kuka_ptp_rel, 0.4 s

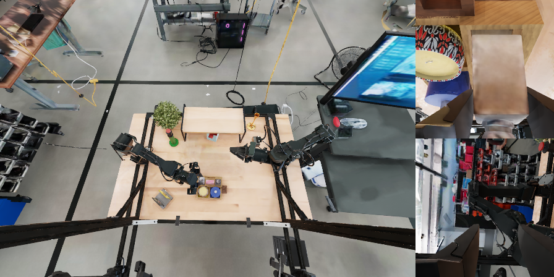R joints 27 64 60 -2 40 88, -59 -93 386, 24 97 -10, 11 -12 -99, 30. L joints -23 99 56 -10 -14 163, -137 55 80, -1 -62 -78, 100 -2 0, 35. Camera -302 11 1037, 42 1 -91, 1 -100 0

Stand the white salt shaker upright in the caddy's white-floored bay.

R: GRIP(28.4)
L: PTP_REL {A1 -0.14, A2 0.91, A3 -0.78, A4 1.68, A5 -0.07, A6 -0.10}
L: GRIP(23.9)
